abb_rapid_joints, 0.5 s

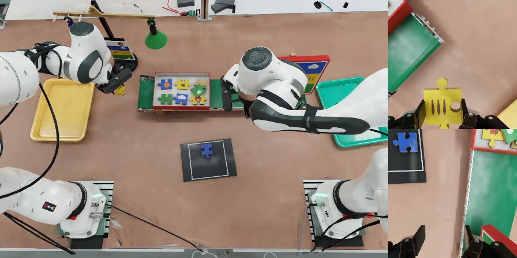R joints 83 -2 -31 -130 -12 126 -34, 331 -151 219, 8 -10 -99, 100 7 7, 61. L joints -21 0 4 -138 3 137 116, 460 390 157, -2 4 -100, -71 71 5, 51. Camera -39 29 1042, 32 3 -95, -1 -100 -3
T_ROB_R: MoveAbsJ [83.0,-2.3,-31.4,-130.5,-12.2,125.5,-34.1], vmax, fine, tool0;
T_ROB_R: g_MoveTo 60.9;
T_ROB_L: MoveAbsJ [-20.8,0.0,3.8,-138.4,2.7,137.2,116.1], vmax, fine, tool0;
T_ROB_L: g_MoveTo 50.9;

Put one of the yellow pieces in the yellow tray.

T_ROB_R: MoveAbsJ [81.6,12.9,-30.9,-114.1,-3.4,121.6,-49.0], vmax, fine, tool0;
T_ROB_R: g_MoveTo 61.4;
T_ROB_L: MoveAbsJ [-16.8,-4.6,8.1,-145.5,1.1,141.7,113.1], vmax, fine, tool0;
T_ROB_L: g_MoveTo 10.5;
